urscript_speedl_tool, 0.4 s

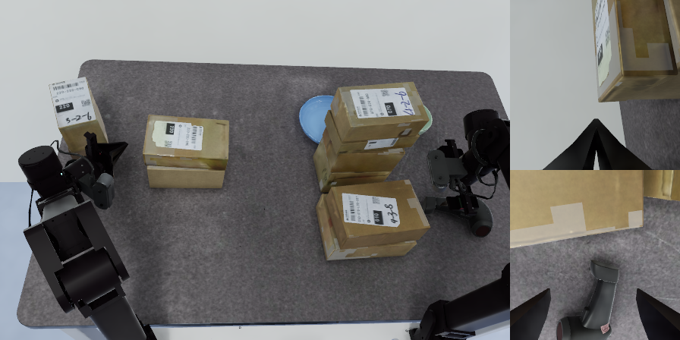R 513 738 455, 4 99 14, -4 -14 99, 68. L -214 742 523, 56 18 81, -9 98 -15, 0. Camera 911, 9 84 54, 99 -11 0

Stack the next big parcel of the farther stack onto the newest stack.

speedl(in_tool([0.109, -0.017, -0.044, -0.19, 0.05, -0.24]), a=5) # right
rq_move(62) # right
speedl(in_tool([0.000, 0.000, 0.000, 0.00, 0.00, 0.00]), a=5) # left
rq_move(255) # left
